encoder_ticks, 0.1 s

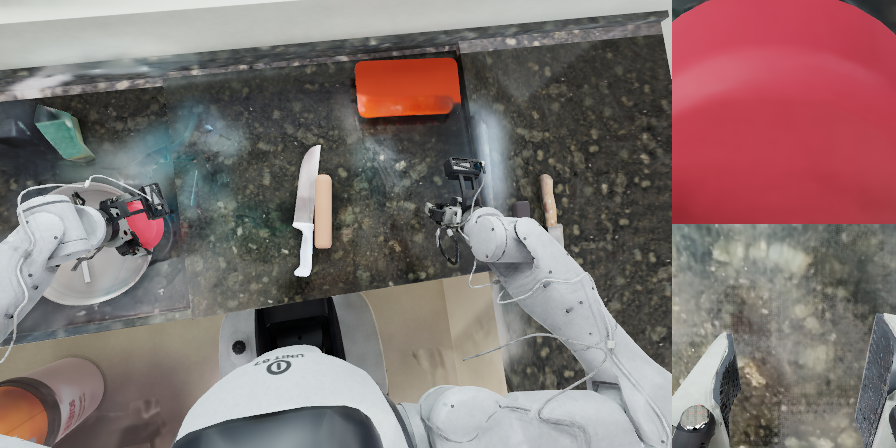R joints -9 8 4 -126 12 34 50, 337 -375 108, 35 9 -93, -14 -98 -15, 53. L joints 10 -24 -1 -103 23 -36 -61, 390 299 64, 6 -15 -99, -96 -27 -2, 118. Camera 292 -49 972, 5 -10 -99, -14 -99 9
1946,2141,2090,617,2184,2437,2619,53,2160,1778,2037,881,2307,1635,1353,118

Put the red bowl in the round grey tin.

1947,2044,2082,570,2231,2562,2558,53,2183,1850,2042,909,2338,1619,1406,77
